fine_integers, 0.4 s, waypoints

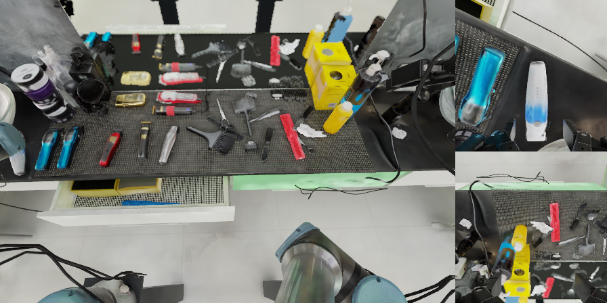R 378 -375 421, 50 -1 -87, 1 100 -1, 88. L 450 701 102, 37 17 -91, -42 91 0, 62. Camera 62 -6 747, 48 -3 -87, -4 -100 1
37751,-37464,42127,98,26195,-123,8759,45029,70133,10203,-5875,26656,1295,6220

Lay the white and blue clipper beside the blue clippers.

37751,-37464,42129,98,26194,-124,8760,48336,71680,2344,-5879,26663,1293,6241
